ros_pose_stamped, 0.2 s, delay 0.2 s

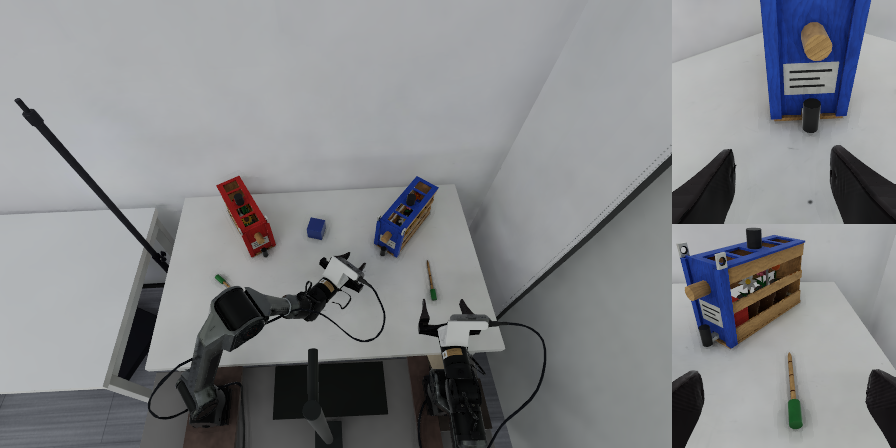R 179 -307 151, 97 -6 -24, -6 -100 2, 89. L 352 -93 81, 73 -62 -30, -65 -76 -2, 51. Camera -150 -37 1032, 56 -1 -83, -4 -100 -2
right_pose: {position: {x: 0.1794, y: -0.3075, z: 0.1507}, orientation: {x: 0.787, y: -0.017, z: 0.616, w: 0.026}}
right_gripper: {position: 0.0888}
left_pose: {position: {x: 0.3515, y: -0.0925, z: 0.0806}, orientation: {x: 0.755, y: -0.286, z: 0.556, w: 0.198}}
left_gripper: {position: 0.0510}

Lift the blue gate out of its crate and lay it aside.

left_pose: {position: {x: 0.3687, y: -0.1471, z: 0.1002}, orientation: {x: 0.698, y: -0.258, z: 0.629, w: 0.225}}
left_gripper: {position: 0.0498}
